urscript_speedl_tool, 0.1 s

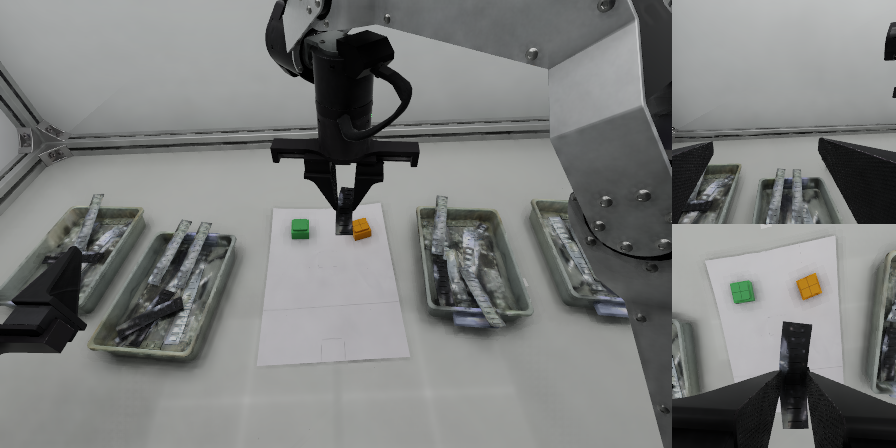R 4 297 316, 0 100 0, 100 0 -8, 21. L -310 251 198, 3 0 100, 100 -1 -3, 88. Camera 456, -2 73 68, 100 3 0

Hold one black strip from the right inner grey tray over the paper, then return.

speedl(in_tool([0.000, 0.000, 0.000, 0.00, 0.00, 0.00]), a=5) # right
rq_move(225) # right
speedl(in_tool([0.000, 0.000, 0.000, 0.00, 0.00, 0.00]), a=5) # left
rq_move(0) # left
